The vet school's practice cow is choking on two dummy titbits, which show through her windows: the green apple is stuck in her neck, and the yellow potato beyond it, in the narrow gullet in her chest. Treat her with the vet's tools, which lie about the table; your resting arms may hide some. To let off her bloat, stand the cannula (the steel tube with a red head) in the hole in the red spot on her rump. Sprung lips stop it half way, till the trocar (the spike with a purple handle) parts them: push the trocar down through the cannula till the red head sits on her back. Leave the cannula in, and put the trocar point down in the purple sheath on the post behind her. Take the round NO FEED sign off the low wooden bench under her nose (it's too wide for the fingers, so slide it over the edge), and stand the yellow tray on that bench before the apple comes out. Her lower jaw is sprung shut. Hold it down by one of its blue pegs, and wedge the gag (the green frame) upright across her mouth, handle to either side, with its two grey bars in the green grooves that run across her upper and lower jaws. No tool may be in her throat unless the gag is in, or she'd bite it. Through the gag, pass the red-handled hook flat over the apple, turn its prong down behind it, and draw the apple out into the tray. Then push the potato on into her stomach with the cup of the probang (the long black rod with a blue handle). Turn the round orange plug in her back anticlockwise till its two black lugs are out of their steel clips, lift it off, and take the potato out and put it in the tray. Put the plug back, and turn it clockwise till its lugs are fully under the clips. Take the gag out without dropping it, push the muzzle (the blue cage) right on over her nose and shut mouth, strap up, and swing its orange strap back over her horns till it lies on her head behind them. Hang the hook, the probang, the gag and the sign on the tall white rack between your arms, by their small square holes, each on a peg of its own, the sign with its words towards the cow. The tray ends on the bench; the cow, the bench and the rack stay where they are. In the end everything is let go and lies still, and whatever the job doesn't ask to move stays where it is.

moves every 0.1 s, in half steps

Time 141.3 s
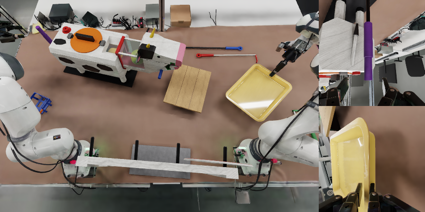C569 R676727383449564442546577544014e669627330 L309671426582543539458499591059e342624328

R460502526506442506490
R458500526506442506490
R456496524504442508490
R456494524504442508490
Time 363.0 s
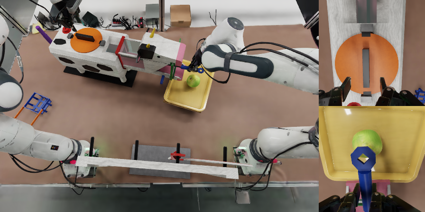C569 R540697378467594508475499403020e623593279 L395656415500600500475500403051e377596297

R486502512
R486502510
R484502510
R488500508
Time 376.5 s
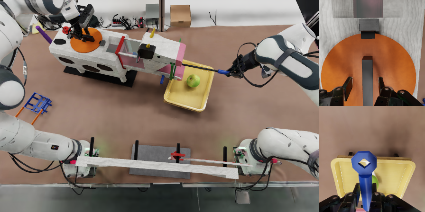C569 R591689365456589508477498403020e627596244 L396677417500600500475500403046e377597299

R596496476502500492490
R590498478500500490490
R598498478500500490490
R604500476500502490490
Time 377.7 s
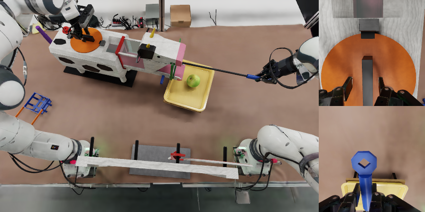C569 R627688357454588510477500403020e626599237 L396677417500600500475500403046e377597299

R596508474498500490490
R600510474498500490490
R610510470496500492490
R596508474496502492490
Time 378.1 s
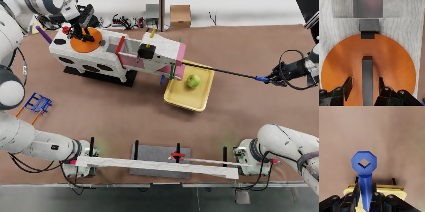C569 R638689354455588512478502403020e626599237 L396677417500600500475500403046e377597299

R600510474494502492490
R604510476494500492490
R614510475494500492490
R602510482492500492490
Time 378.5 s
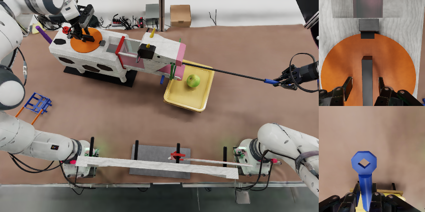C569 R651689350454588515477504403020e626599237 L396677417500600500475500403046e377597299

R606510482492500494490
R612510483490498494490
R624512481490498494490
R610512484488498494490
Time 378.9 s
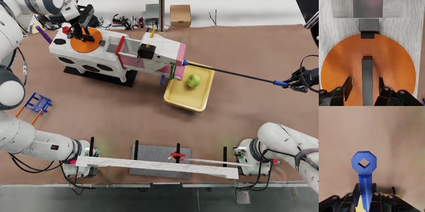C569 R662689347454587516477506403020e627598240 L396677417500600500475500403046e377597299

R610502496492490492490
R612494509496482492490
R604490512498480492490
R574478534502472490490
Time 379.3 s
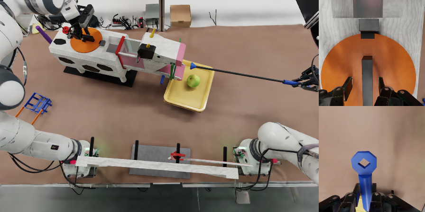C569 R672687348453587517484511402020e631595246 L396677417500600500475500403046e377597299

R542470556504462488490
R510460576508454486490
R490452592512452488490
R480446600514450488490
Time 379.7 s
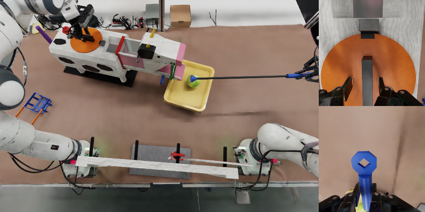C569 R673681355454587515504519402020e635594250 L396677417500600500475500403046e377597299

R478442604516452490490
R478438606518452490490
R478436608520454490490
R478430608520454488490
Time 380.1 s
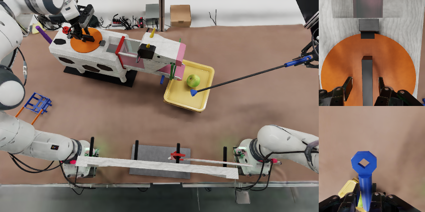C569 R665669370455588516532532411020e638593255 L396677417500600500475500403046e377597299

R476426610522456488490
R476418610522456488490
R476412610524456488490
R476406610524458486490
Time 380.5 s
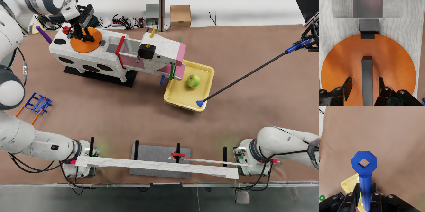C569 R659654382455587519554543427020e640592260 L396677417500600500475500403046e377597299

R474402610524458484490
R470398608526458484490
R466398604526458486490
R462396600526458486490
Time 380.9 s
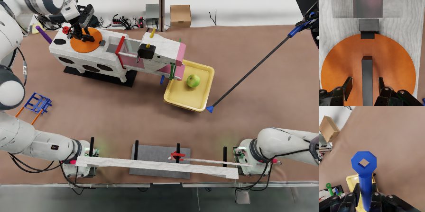C569 R652637393456587524571550450020e641592265 L396677417500600500475500403046e377597299

R458398594526460486490
R452396588526460486490
R446396584526458486490
R440398574526458486490
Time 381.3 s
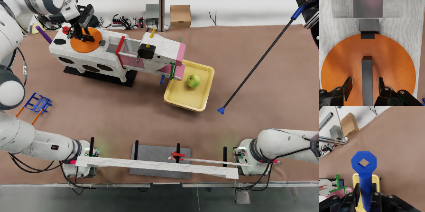C569 R643619401455585529582552476020e641591270 L396677417500600500475500403046e377597299

R436400570524458486490
R456436558516472490490
R478472550506484494490
R498502544500494496490
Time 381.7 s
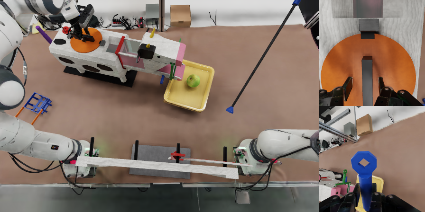C569 R636607404454583531587550495020e641591274 L396677417500600500475500403046e377597299

R508516540
R510518538
R508516536
R508514534496504498490
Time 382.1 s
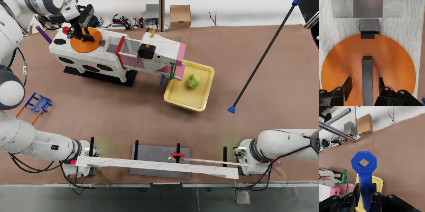C569 R636607405454584530587549496020e641592275 L396677417500600500475500403046e377597299

R508514532496504498490
R508514532496504498490
R508514532496504498490
R508514532496504498490
R508514532496504498490
R508514532
R508510526
R506506516
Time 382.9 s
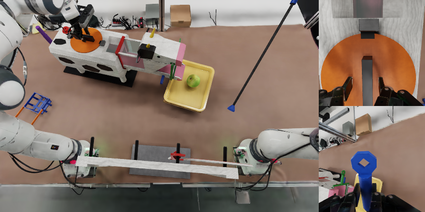C569 R636609408455584529587549495020e641592278 L396677417500600500475500403046e377597299

R506500508
R506496502
R504496498
R504498498
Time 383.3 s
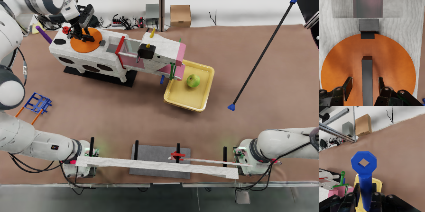C569 R636609409455584529587548495020e641592280 L396677417500600500475500403046e377597299

R504498498
R504500498
R504500498
R504500498
R504500498
R504500498
R476470500506488498490
R448440502514472496490
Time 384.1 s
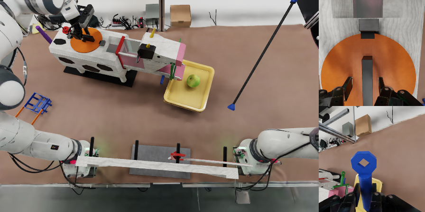C569 R635607409455584530588548497020e641592280 L396677417500600500475500403046e377597299

R418418500522458496490
R402410500524450496490
R394418494524448496490
R390428490522446496490
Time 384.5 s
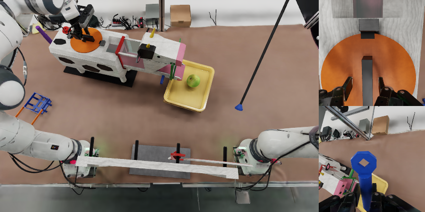C569 R621594407449581528586546522020e640592283 L396677417500600500475500403046e377597299

R396442486520448498490
R402452482518450498490
R420464484514458498490
R424470478514460500490
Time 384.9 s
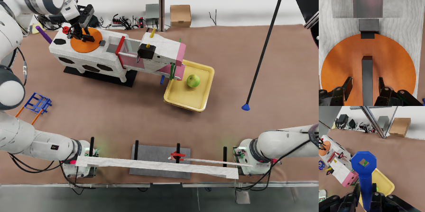C569 R607587403444580522579543544020e639593287 L396677417500600500475500403046e377597299

R420472474512458502490
R426476474512462502490
R424480468510460502490
R420482464510458502490
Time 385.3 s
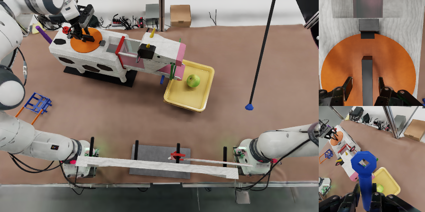C569 R597583398440578515568541560020e638593289 L396677417500600500475500403046e377597299

R426484466508460504490
R424488464508460504490
R422490460508458504490
R428492462508462504490
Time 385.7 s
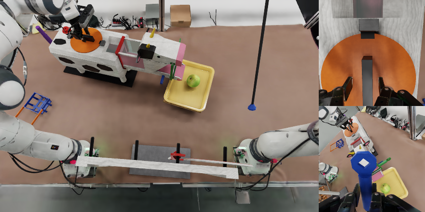C569 R586581392436577505554540574020e637594291 L396677417500600500475500403046e377597299

R424494456508460506490
R422494452508458506490
R430496454506462506490
R428498450506460506490
